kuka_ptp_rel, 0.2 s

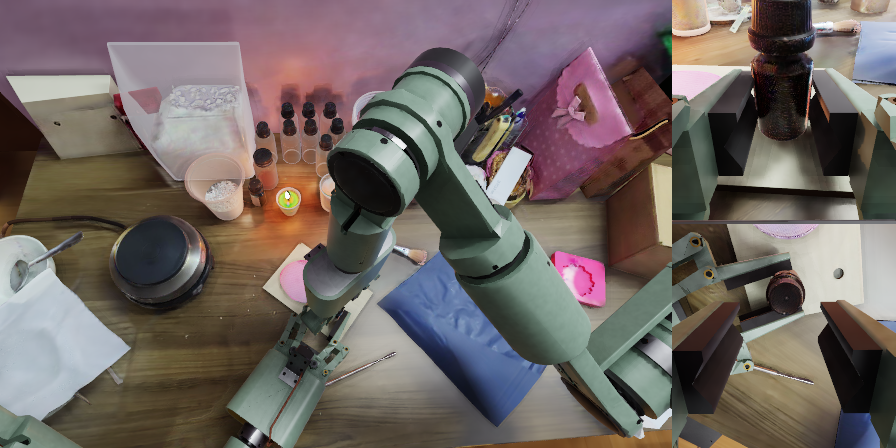R joints 151 -103 -110 -72 24 124 11, 385 -37 106, 0 0 -100, 64 -77 0, 39. L joints 37 92 39 -87 34 87 -130, 385 -32 28, 79 -55 -26, -57 -82 0, 24. Camera 268 0 626, 42 -7 -91, -5 -100 5

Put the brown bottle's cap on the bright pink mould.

R: PTP_REL {A1 -0.29, A2 0.07, A3 -0.43, A4 1.28, A5 -0.12, A6 -1.57, A7 -0.43}
R: GRIP(38.5)
L: GRIP(14.7)
